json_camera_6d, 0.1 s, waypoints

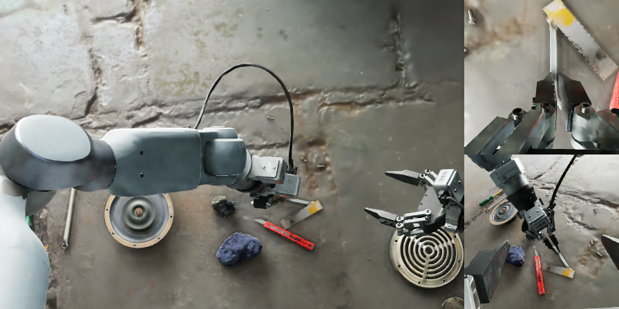R 251 64 1111, -81 -23 53, 53 -68 50, 86. L 109 90 1333, 45 30 84, -18 95 -24, 7. Camera 1332, 0 -24 -97
{"right": {"position": [0.251, 0.064, 1.111], "rotation": [-0.247, -0.690, -0.680, 0.528, -0.684, 0.503], "gripper": 0.086}, "left": {"position": [0.109, 0.090, 1.333], "rotation": [0.874, 0.047, -0.484, -0.183, 0.954, -0.238], "gripper": 0.007}}

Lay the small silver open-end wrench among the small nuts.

{"right": {"position": [0.250, 0.064, 1.111], "rotation": [-0.240, -0.690, -0.683, 0.528, -0.683, 0.505], "gripper": 0.087}, "left": {"position": [0.109, 0.087, 1.318], "rotation": [0.921, 0.095, -0.379, -0.194, 0.953, -0.234], "gripper": 0.000}}
